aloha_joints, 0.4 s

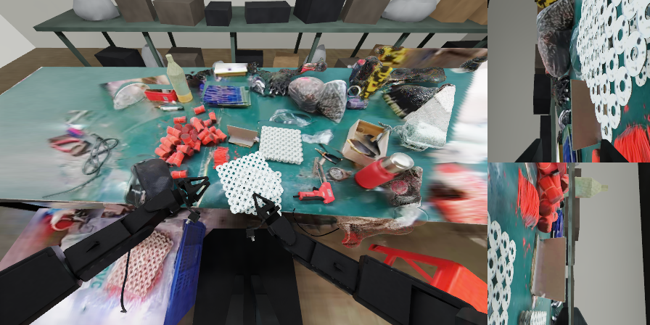R joints 7 27 58 -90 81 -25 23, 371 -23 83, 82 57 -2, 2 2 100, 2. L joints -7 -48 -40 99 -55 19 16, 410 160 130, 60 -79 -13, -14 6 -99, 33. Torso joints 40. Base. Camera 220 23 598, 50 0 -86, 0 -100 0
[-0.131, -0.836, -0.700, 1.724, -0.955, 0.335, 0.279, 0.33, 0.120, 0.471, 1.007, -1.576, 1.410, -0.432, 0.393, 0.02, 0.040, 0.000, 0.000, 0.000]

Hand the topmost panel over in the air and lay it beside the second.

[-0.195, -0.687, -0.715, 1.548, -1.139, 0.588, 0.317, 0.35, 0.010, 0.534, 1.053, -1.569, 1.304, -0.464, 0.186, 0.00, 0.040, 0.000, 0.000, 0.000]
